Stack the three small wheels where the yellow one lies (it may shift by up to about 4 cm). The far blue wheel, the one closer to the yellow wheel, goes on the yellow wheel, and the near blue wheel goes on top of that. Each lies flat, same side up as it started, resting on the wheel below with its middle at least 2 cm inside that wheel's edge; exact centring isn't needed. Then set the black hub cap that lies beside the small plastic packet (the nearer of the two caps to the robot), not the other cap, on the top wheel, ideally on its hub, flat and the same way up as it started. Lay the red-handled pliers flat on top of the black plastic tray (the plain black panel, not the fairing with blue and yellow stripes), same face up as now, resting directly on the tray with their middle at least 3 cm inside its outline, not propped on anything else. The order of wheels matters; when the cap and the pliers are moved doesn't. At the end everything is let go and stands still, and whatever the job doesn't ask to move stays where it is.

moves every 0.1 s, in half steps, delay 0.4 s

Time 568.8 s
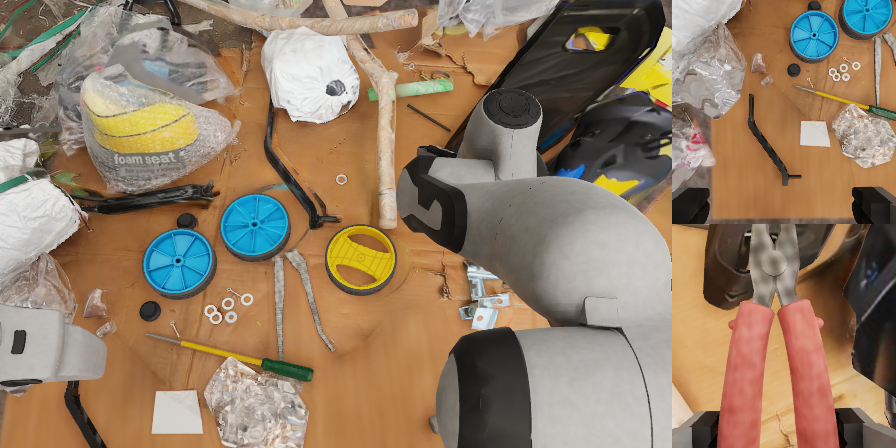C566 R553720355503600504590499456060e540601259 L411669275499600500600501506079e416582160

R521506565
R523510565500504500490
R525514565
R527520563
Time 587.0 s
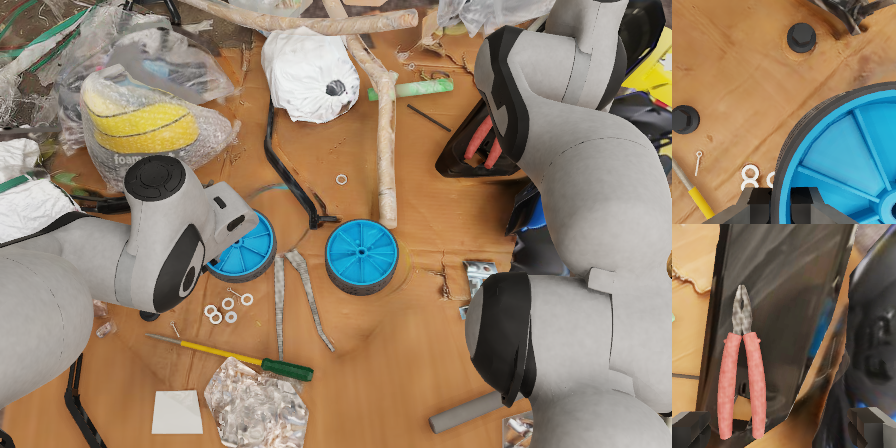C566 R582710391503600504588499452078e553631276 L448722326500600500576500565010e426593242

L568500503
L566502503
L566502503
L566502501
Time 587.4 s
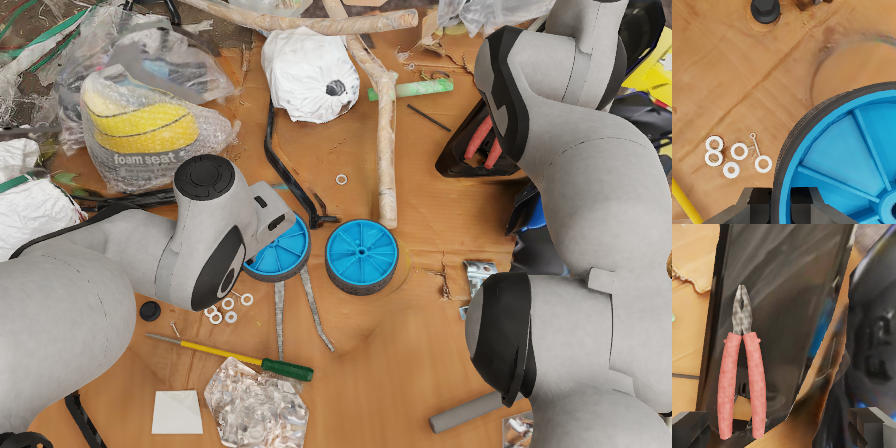C566 R582710391503600504588499452078e553631276 L465722327500600500576500565010e431596243

L566500503
L566502503
L566508503
L566512503
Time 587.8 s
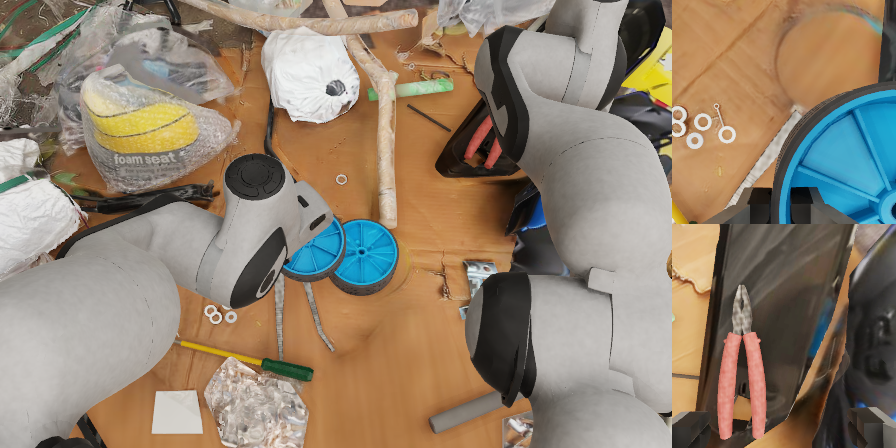C566 R582710391503600504588499452078e553631276 L479722327500600500576500565010e437598244

L554522505
L540528504
L516530503
L504524502
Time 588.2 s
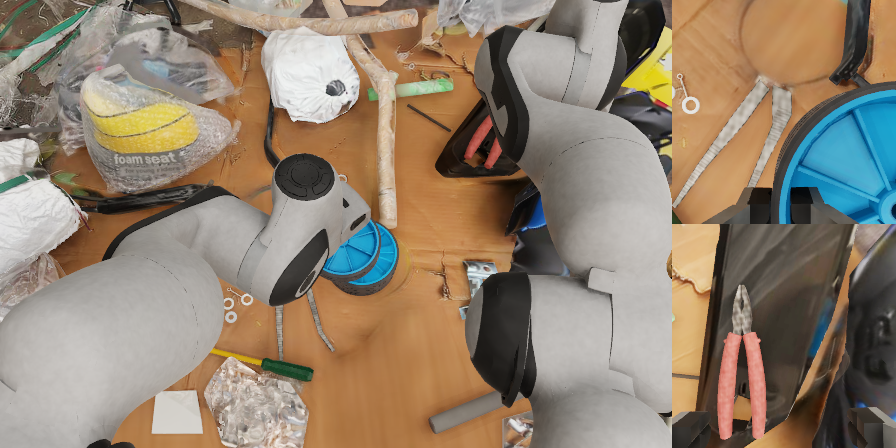C566 R582710391503600504588499452078e553631276 L491723327500600500576500565010e441602246

L498512502502500500516
L500502502502500500516
L500500500500500500515
hold
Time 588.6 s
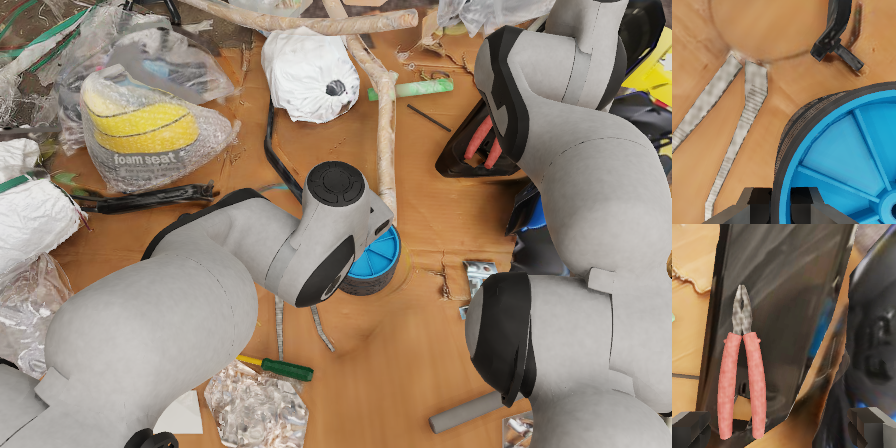C566 R582710391503600504588499452078e553631276 L496728327500600499576500565010e445606248

hold
hold
hold
hold
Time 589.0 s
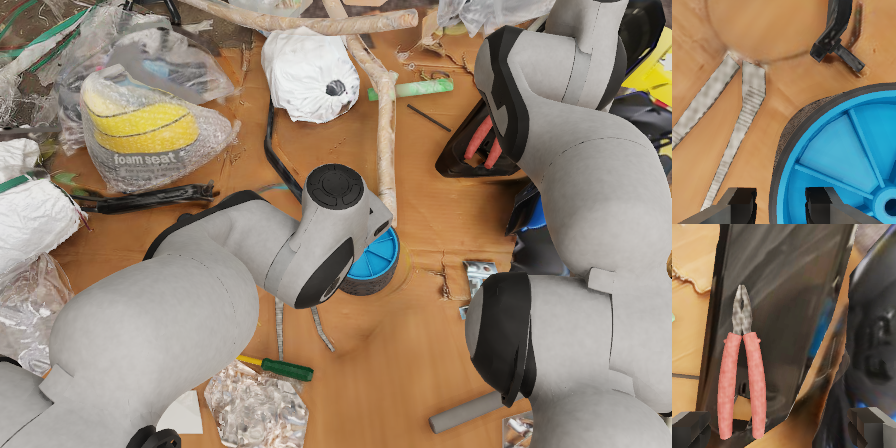C566 R582710391503600504588499452078e553631276 L496729327500600500576500565023e445606248

L500476500
L500454500
L500432498500500500527
L500432496500500500527
L500466496500500500514
L500494498
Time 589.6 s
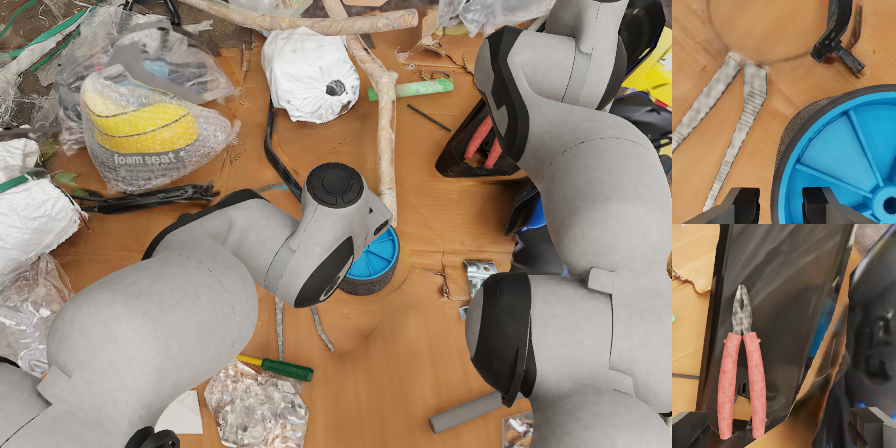C566 R582710391503600504588499452078e553631276 L496725328500600500576500565023e444605247

L500508498
hold
hold
hold
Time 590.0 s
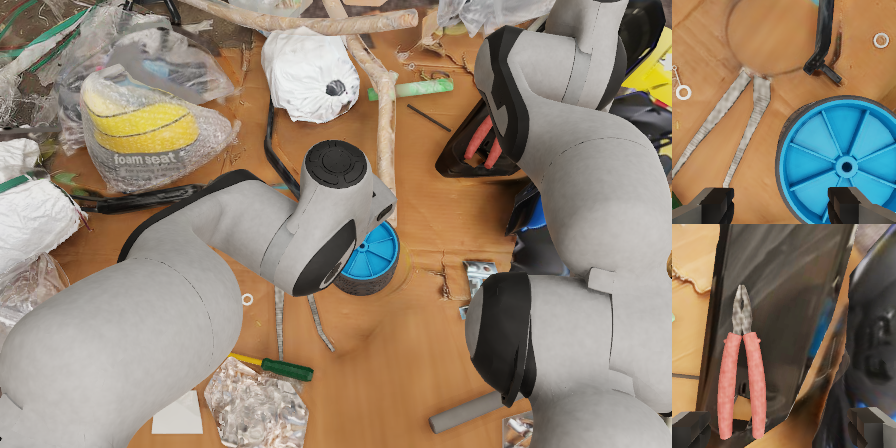C566 R582710391503600504588499452078e553631276 L496716327500600500576500565050e442600243

hold
hold
L490502502e496500502
L466506506500506500500e488496501
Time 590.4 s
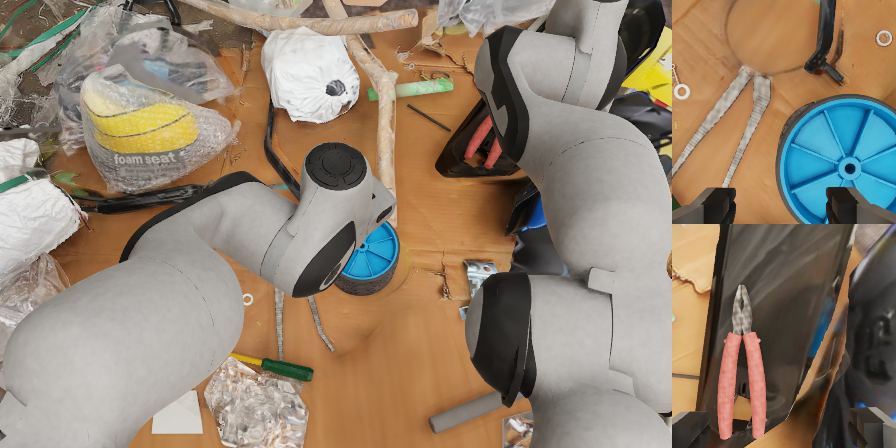C566 R582710391503600504588499452078e553631276 L496716327500600500576500565050e442600244

L431512511500512500500e476492503
L399518511500514500500e466488502
L376522506500516498500e458484500
L362524500500518498500e452482498
L352526491500520498500e450482496
L349524481500522500500e448480492
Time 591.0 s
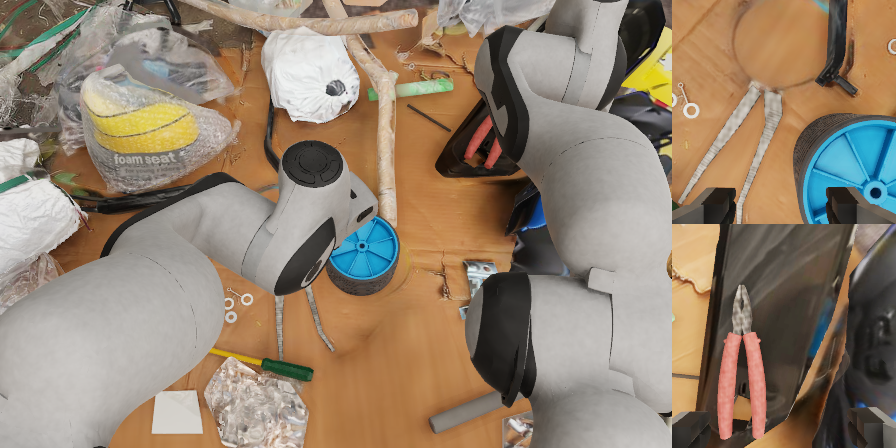C566 R582710391503600504588499452078e553631276 L483719329499600500581501559050e438599244

L351522469502522500500e451480488
L360520459502520500500e453480486
L372518454502520498500e457482484
L392516455500518498500e463486486
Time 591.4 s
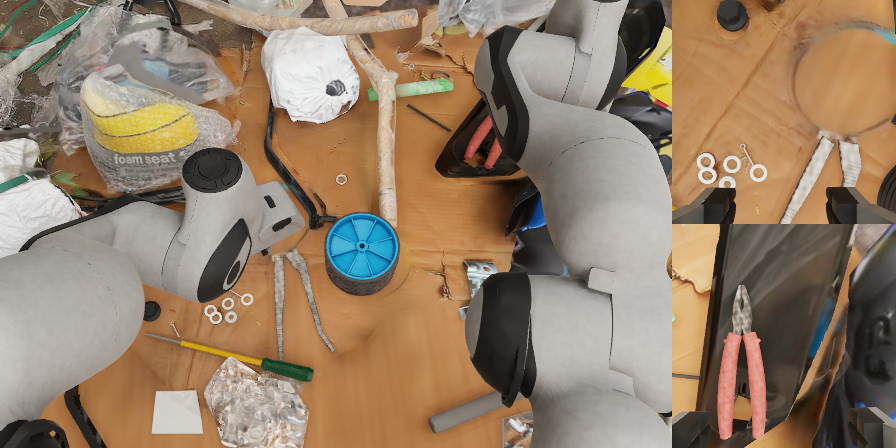C566 R582710391503600504588499452078e553631276 L452724328500600499589501546050e428596244

L414512460500514500500e471488487
L439508467500510500500e480492489
L467504480502506500500e490494494
L488500493e496498496
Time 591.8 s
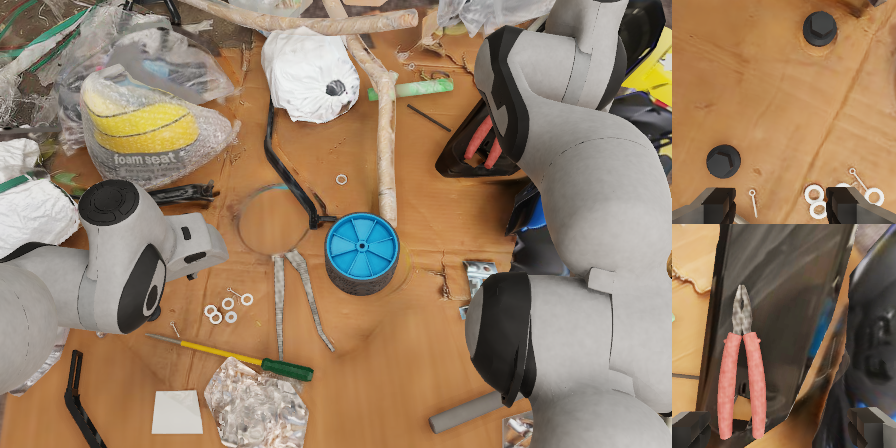C566 R582710391503600504588499452078e553631276 L424728319500600499594500533050e419592241

hold
hold
hold
hold
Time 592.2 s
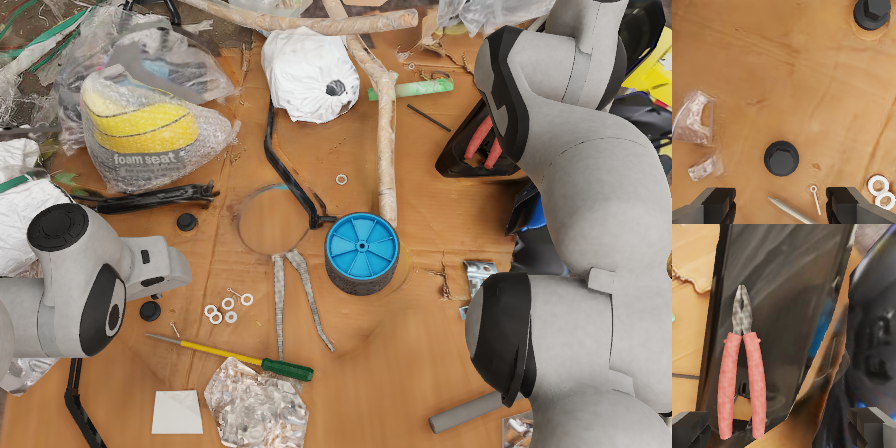C566 R582710391503600504588499452078e553631276 L416729314500600500596500529050e415591240

L500522500
L500544500
L500562502
L500562504
L500548502
L500542502
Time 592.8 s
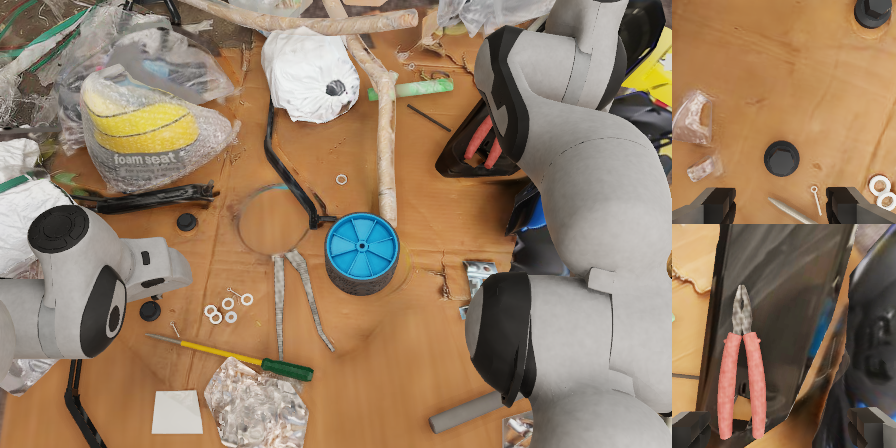C566 R582710391503600504588499452078e553631276 L416733314500600499596500529050e415593242

L500532502
L500524504
L500510504500500500460
L500504502500500500460
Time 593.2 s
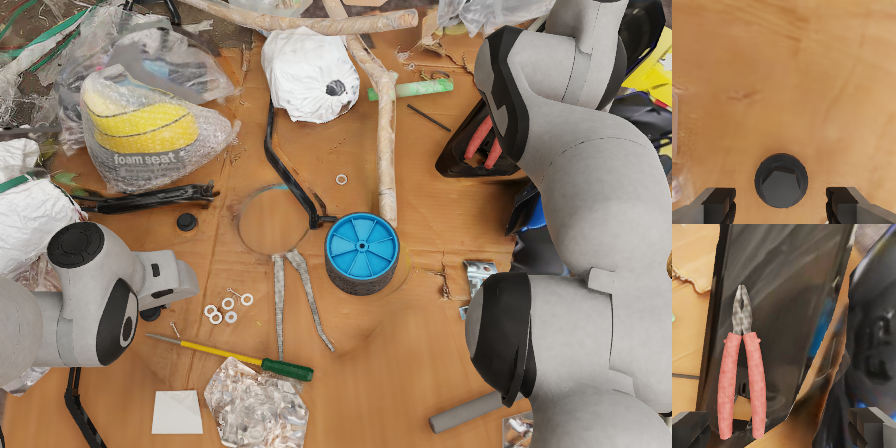C566 R582710391503600504588499452078e553631276 L416744314500600499596500529050e415599249

L500502500500500500467
L500502500500500500467
L500502500500500500467
L500480500
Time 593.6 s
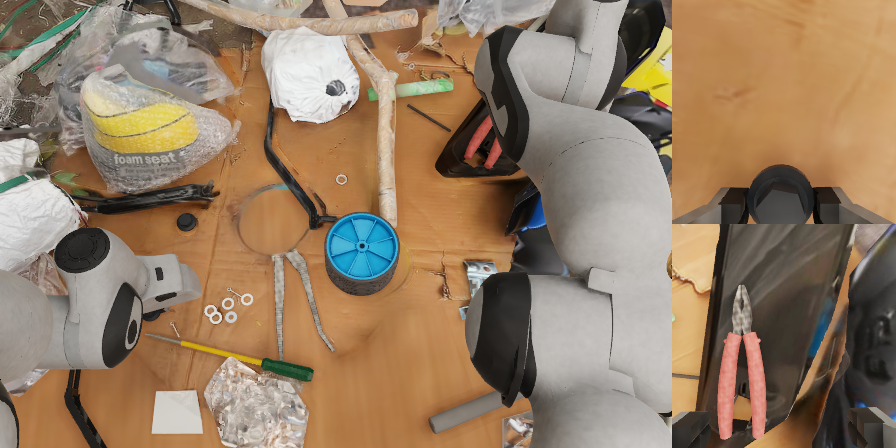C566 R582710391503600504588499452078e553631276 L416747314500600500596500529034e415601252

L500460500
L500440498
L498438496
L500468496
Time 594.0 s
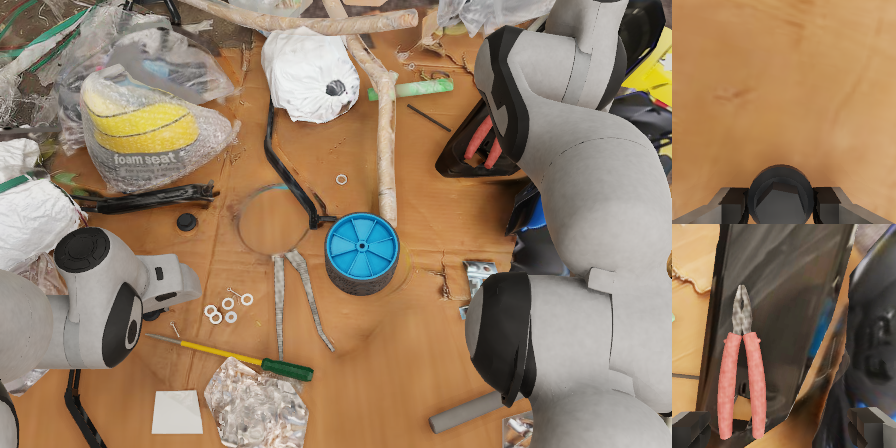C566 R582710391503600504588499452078e553631276 L416746315500600500596500529034e415600250

L500492498
L502506498
hold
hold
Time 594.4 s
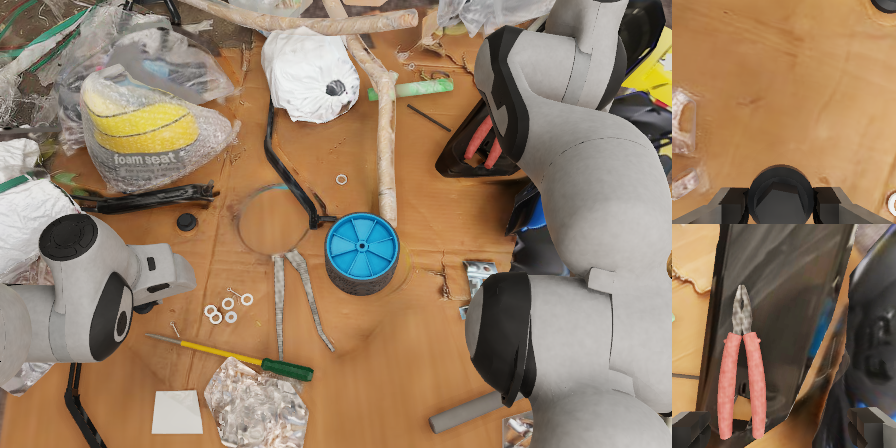C566 R582710391503600504588499452078e553631276 L415735314500600500596500529034e415595245

hold
hold
L520482505
L542464510
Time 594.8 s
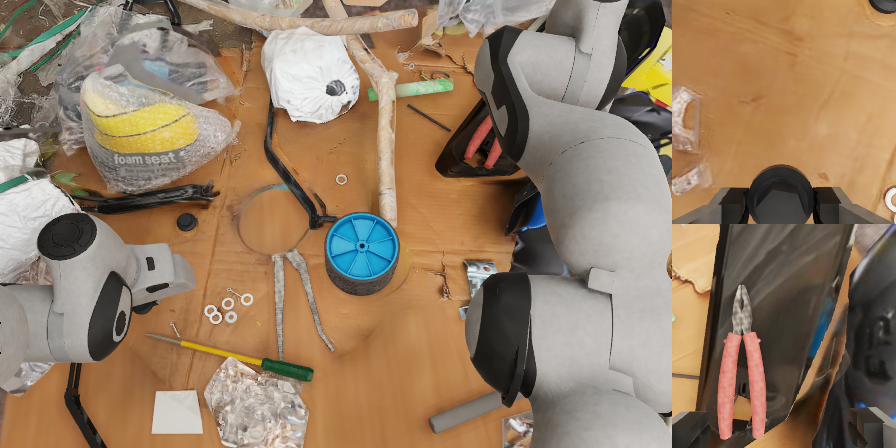C566 R582710391503600504588499452078e553631276 L416736314500600500596500529034e416594243

L569440515
L579430518
L571446517498502500490
L559464513
L553484513
L559486515500502502490
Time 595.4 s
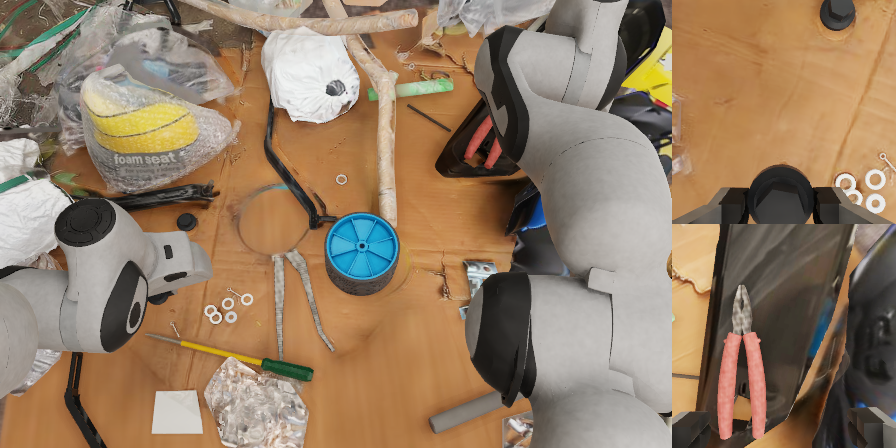C566 R582710391503600504588499452078e553631276 L430723318501600500596499528034e419591239

L565494517
L563502517
L563506517
L563502517
